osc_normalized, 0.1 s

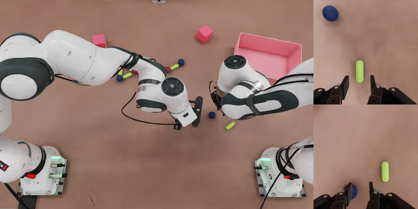R 232 -290 74, -15 -14 -98, -79 -58 21, 34. L 187 -98 68, -2 -19 -98, -98 20 -1, 42. Camera -107 9 1032, 36 1 -93, 1 -100 0

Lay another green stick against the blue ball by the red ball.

[-0.032, -0.032, -0.006, -0.001, 0.002, 0.005, 0.21, 0.000, 0.000, 0.000, 0.000, 0.000, 0.000, 0.06]
